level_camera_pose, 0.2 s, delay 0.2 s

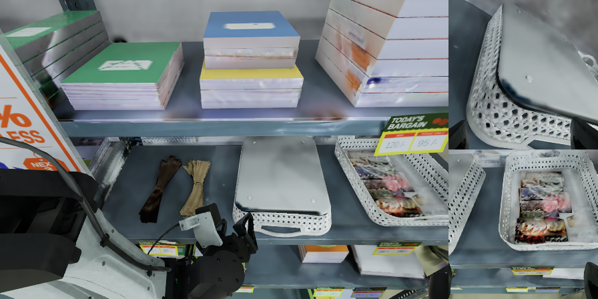R 431 328 186, -1 54 84, 100 4 -1, 98. L 16 467 264, 36 23 90, 77 -61 -16, 74. Camera 557, -1 67 74, 100 2 0
R608582297499554584600504499098 L504617316536523590577439484074

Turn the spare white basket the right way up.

L515617312535512593550414492075
